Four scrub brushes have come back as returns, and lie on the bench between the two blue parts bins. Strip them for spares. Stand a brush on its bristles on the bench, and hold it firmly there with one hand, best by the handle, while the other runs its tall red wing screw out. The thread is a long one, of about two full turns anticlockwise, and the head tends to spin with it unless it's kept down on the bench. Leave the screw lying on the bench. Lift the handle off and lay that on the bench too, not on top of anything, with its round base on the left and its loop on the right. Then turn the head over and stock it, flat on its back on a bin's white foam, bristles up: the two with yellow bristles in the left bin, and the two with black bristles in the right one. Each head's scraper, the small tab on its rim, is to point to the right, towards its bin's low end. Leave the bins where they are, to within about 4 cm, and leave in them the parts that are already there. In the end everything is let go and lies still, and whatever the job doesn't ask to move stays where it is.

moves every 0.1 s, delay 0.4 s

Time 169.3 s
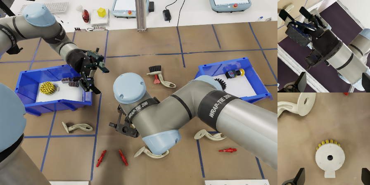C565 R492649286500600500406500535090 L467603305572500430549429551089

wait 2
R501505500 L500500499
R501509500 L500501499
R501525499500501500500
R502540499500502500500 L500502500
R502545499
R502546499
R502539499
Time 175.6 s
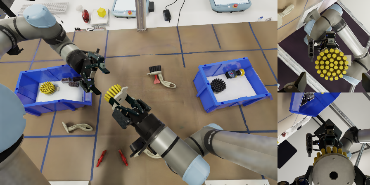C565 R477603295429500570450429450066 L468604304572500430549429551089

L516501484
L510501489
L506500494500501500460
L503500497500501500460
L502500498500501500460
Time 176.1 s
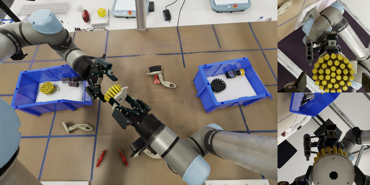C565 R477603295429500570450429450066 L476604297572500430549429551089

hold
L501500499500500500460
L500500499500500500460
L500500499500500500460
L500500500500500500460
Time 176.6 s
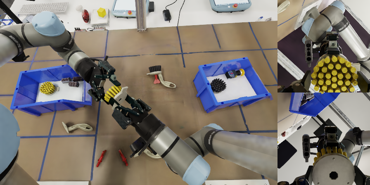C565 R477603295429500570450429450066 L478604295571500430550429551074

hold
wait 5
R500501501500500500524
R500501501500500500524
R500501501500500500524
R500501501500500500524
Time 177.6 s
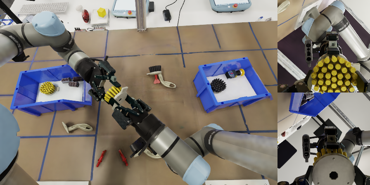C565 R477603295429500570450429450066 L478604295571500430550429551070

R500501501500500500523
R500501500500500500506
R500500500
hold
hold
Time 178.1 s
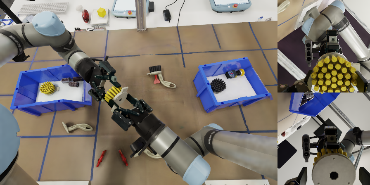C565 R477603295429500570450429450087 L478604295571500430550429550070

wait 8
R501500498 L498500502
R503500497 L496500504
R517501484500500500462 L485501513
R530500471500500500462 L474501522501500501490
R539507476499500493462 L460505525507500508490
R543513484498499485490 L449509524513500515490
R547528508496497469473 L431515524523500527490
R550541528494495456489 L416519524531499536490
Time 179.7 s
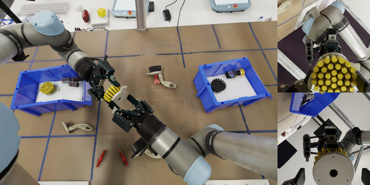C565 R479603294429500570450429450090 L476604296571500430550429550070

R553551544492491446500 L403521525538499543490
R543543538493491456500 L422517520530498535490
R546547543491488452500 L417518521532498537490
R549550548489483449500 L413518523534497538490
R554555555487478443500 L403521525538497542490
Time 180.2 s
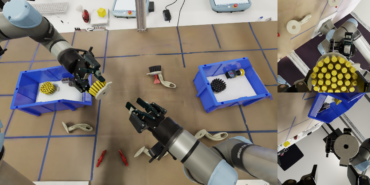C565 R492609293430518569436441451052 L459607304569525432563432538070

R559559559484473440500 L395522527542497546490
R563562562481468438500 L390522528544496548490
R567564564477462439500 L392520528543496546490
R569565565473459440500 L396517526541496544490
R567562562470458445500 L418512520532497534490
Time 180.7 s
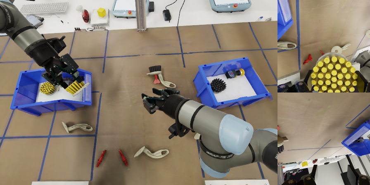C565 R505624307442558557420474446052 L433614310550571451586453518070

R563558558469458451500 L439507514524497525490
R549544544474467463500 L463503508515498516490
R535533532480475474500 L479501504509499509490
R522521519487484484500 L490500502505499505490
R512513511492491491500 L495500501502500502490
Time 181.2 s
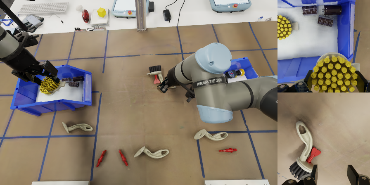C565 R526644329480596520441504419052 L400621319508599492599493508070

R506507505496495496500 L498500500
R502504503498497498500
R501503501
R500503501
R500502500
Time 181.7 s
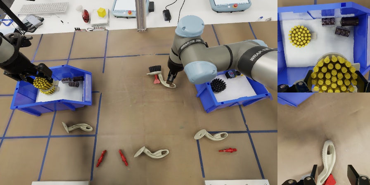C565 R535652336499600501459501409052 L395622321500600499600500509070

hold
hold
hold
hold
L499512500501499501490
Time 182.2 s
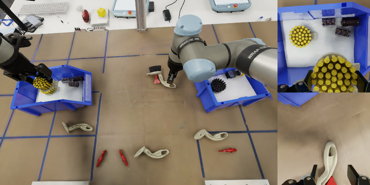C565 R535653337500600500461500408052 L395622321500600500600500508070

L498524500
L497542500
L496556500502499501490
L497568500
L498575500
L499576500
L500574500
L500561499
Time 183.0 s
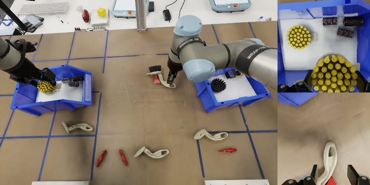C565 R535653337500600500461500408052 L394630321499600501600500509070

L500549499
L500534499
L500523499
L500514500
L500508500
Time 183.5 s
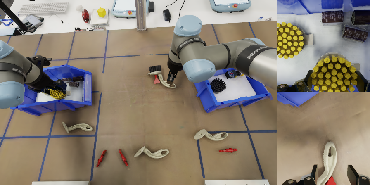C565 R535653337500600500461500408052 L394651321499600502600501510070

L500505500500500500514
L500503500500500500514
L500502500500500500514
L500502500500500500514
L500501500500500500513
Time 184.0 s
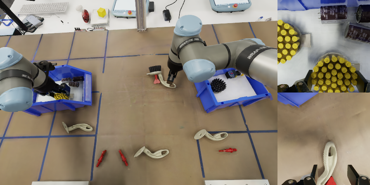C565 R535653337500600500461500408052 L394658321499600502600501510070

hold
hold
hold
hold
hold
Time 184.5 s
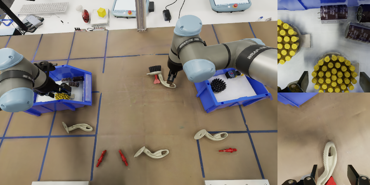C565 R535653337500600500461500408052 L394658321499600502600501510084

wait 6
L500489500
L500479500
L500452501
L500428501
L500409501500502500460
L501396500500504500460
L505408500500520501460
L510422500500537501490
L516447500499559501460
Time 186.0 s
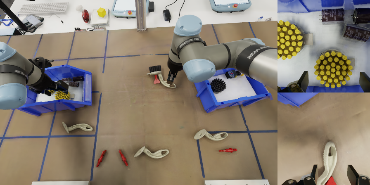C565 R535653337500600500461500408052 L394649320499600502600501510084

L520467500499577501460
L523481500499590501470
L525490500499597501470
L526494501499601501479
L527496501499605501494
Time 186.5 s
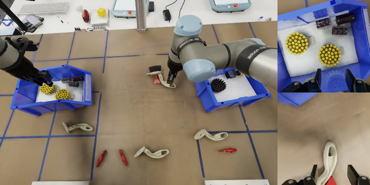C565 R535653337500600500461500408052 L396624321499600501598501482044

L527497501499608501500
L528497501499612501500
L529497501499615501500
L529498501499618501500
L530498501499622501500
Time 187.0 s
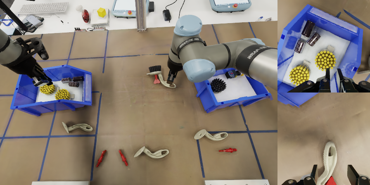C565 R535653337500600500461500408052 L402621320500600501545501411014

L531498501499625500500
L532498501499628500500
L533499501499632500500
L534499501499635500500
L535499501499639500500
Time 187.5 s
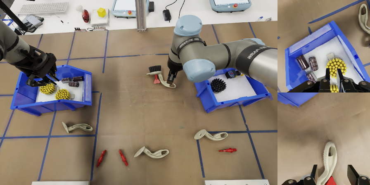C565 R535653337500600500461500408052 L409620320500600501454500411014

L535499501499638500500
L535499501499638500500
L531499501499621500500
L527499501500604500500
L521499501500582500500
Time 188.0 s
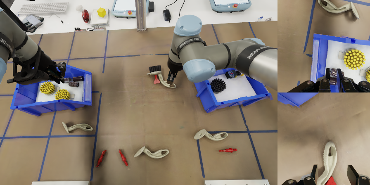C565 R535653337500600500461500408052 L416620320500600500401500486014

L516500501500561500500
L510500500500539500500
L506500500500522500500
L503500501500511500500
L502500501500505500500
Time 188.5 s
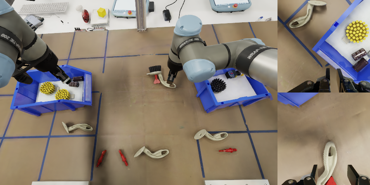C565 R535653337500600500461500408052 L422620320500600500429500571014

hold
hold
hold
hold
hold
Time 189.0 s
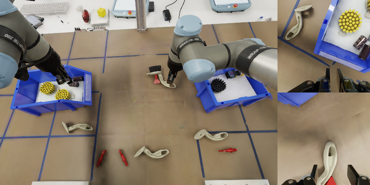C565 R535653337500600500461500408052 L424620320500600500450500587014

hold
R500504500 L501500500500503500500
R500508500 L502500500501508500500
R501523500 L507500501503527500500
R502537499 L512500501505545501500
R502544499 L517500501507564503500
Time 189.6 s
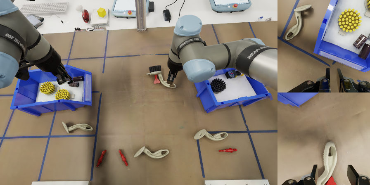C565 R535653337500600500461500408052 L424620321500600500451500587014

R502547499 L521500501509578504500
R502541499 L523500502510587507500
R501533499 L525499502510592509500
R501524499 L525499502511595512500
R501516499 L526499502511597514500
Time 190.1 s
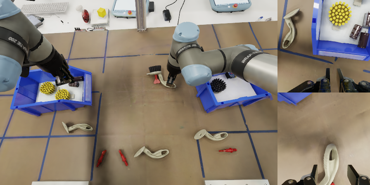C565 R535660337500600500461500408052 L427620321500600504481496598014

R501510500500501500460 L526499502511598517500
R501505500500501500460 L526499502511599519500
R500503500500501500460 L527499502511601522500
L527499502511602525500
R500501500499500500460 L528499502511603528500
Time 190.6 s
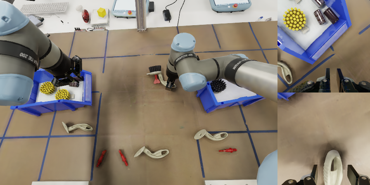C565 R536669337500600500461500408052 L434620322499599515567489573014

R500501500499500500469 L528499502511604531500
R500494499499500500469 L529499503511605534500
R500487499500500500469 L529499503512606536500
R499471499499500501490 L529499503512606540500
R497455500498500502490 L530499503512607542500
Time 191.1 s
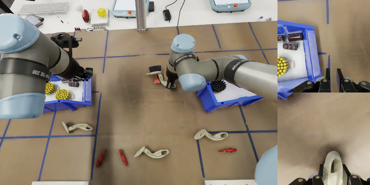C565 R536670337500600500460500408032 L441620323500597526599503489014

R483451498490502509490 L530499502512608546500
R470453495481504517490 L531499502512608549500
R452454491468507526490 L531499502512609553500
R438454489458509534490 L532500502512609556500
R429454487449510538490 L532501502512609560500
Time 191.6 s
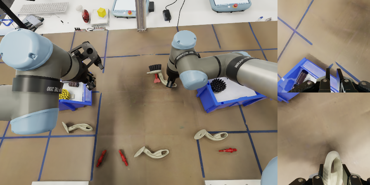C565 R535665336499600498460498408032 L448620324500593537549532419014

R423451486445511540490 L533501503512609563500
R421448487442510541490 L533500503512609566500
R420447487440510540490 L534500503513609569500
R427451490445508536490 L534500503512609573500
R434456492449507532490 L534500503513609576500
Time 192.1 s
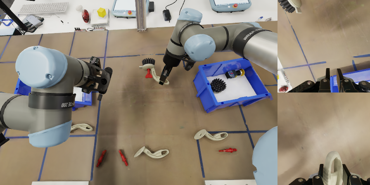C565 R521653333472590466461457419032 L455619325500588547457542420014

R451467496462505523490 L535500502513608580500
R465477498474504516490 L535500502513608584500
R479486500485502509490 L536500502513607588500
R488492500493501505490 L536500502513607592500
R494496500497501503490 L537500502513606596500
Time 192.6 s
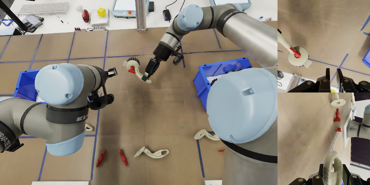C565 R499639329441539430484409463032 L462619326500583556402510485014

R497497500 L538500502513606600500
R498498500 L537500502513601599500
R498499500 L535500502513596598500
R499499500 L530506509511582586500
L526513516510569573500
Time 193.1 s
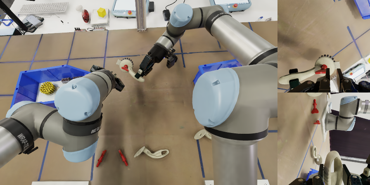C565 R492634329436520426493402480032 L469619326499576565427455551014

L520517520508554559500
L514520523506539544500
L509516520504525529500
L505511514502514516500
L502506508501507508500
